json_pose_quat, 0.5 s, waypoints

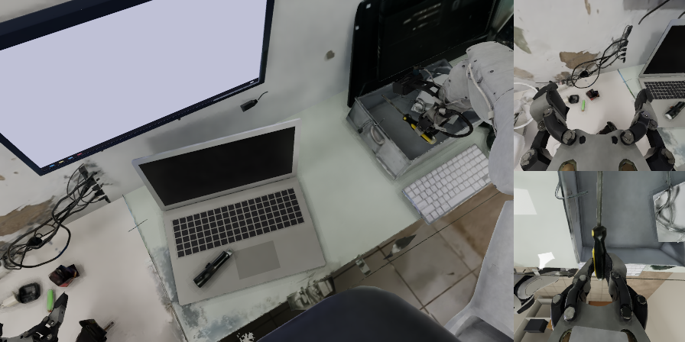R 403 -607 142, 12 0 -99, 8 -100 1, 19. L 460 340 229, 93 -27 -24, -27 -96 1, 120. Camera 189 12 914, 38 -22 -90, -50 -86 0
{"right": {"position": [0.403, -0.607, 0.142], "rotation": [0.003, 0.997, 0.039, 0.059], "gripper": 0.019}, "left": {"position": [0.460, 0.340, 0.229], "rotation": [0.091, 0.780, -0.105, 0.611], "gripper": 0.120}}

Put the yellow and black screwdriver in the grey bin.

{"right": {"position": [0.407, -0.617, 0.143], "rotation": [0.003, 0.998, 0.003, 0.068], "gripper": 0.000}}
